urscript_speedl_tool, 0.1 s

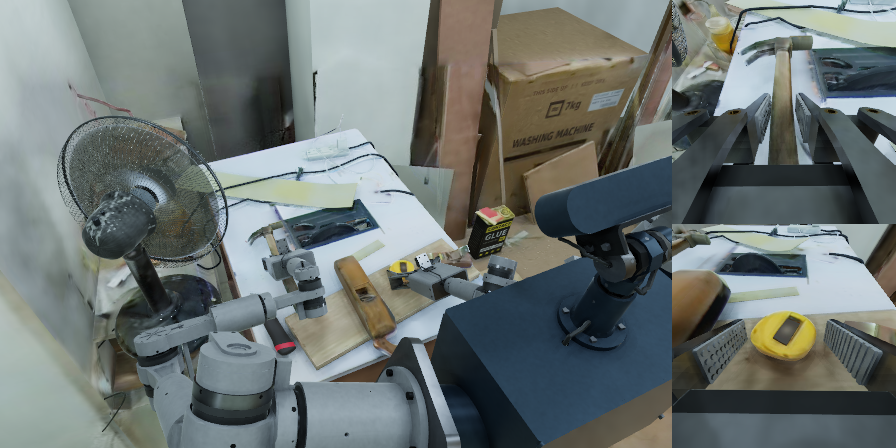R 171 888 757, -38 57 73, 89 0 46, 78. L -149 881 788, -29 65 70, 93 1 38, 27. Camera 939, 0 69 72, 100 0 0

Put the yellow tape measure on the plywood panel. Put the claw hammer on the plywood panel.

speedl(in_tool([0.023, 0.002, -0.041, 0.00, -0.04, 0.01]), a=5) # right
rq_move(0) # right
speedl(in_tool([-0.101, 0.026, -0.195, 0.14, -0.07, -0.12]), a=5) # left
rq_move(255) # left
